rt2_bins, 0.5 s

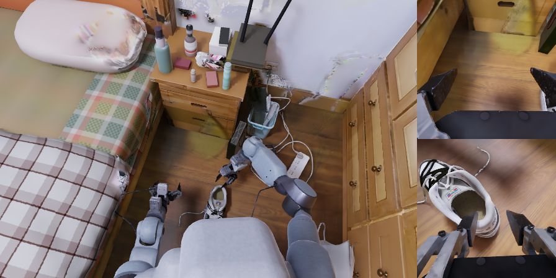R 453 -51 121, -33 53 -78, 84 54 1, 44. L 430 196 256, 82 -14 -56, -16 -99 2, 101. Camera 27 38 1448, 47 -3 -88, -5 -100 1

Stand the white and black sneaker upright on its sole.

0 119 143 99 128 126 126 213 128 128 128 128 128 128 0
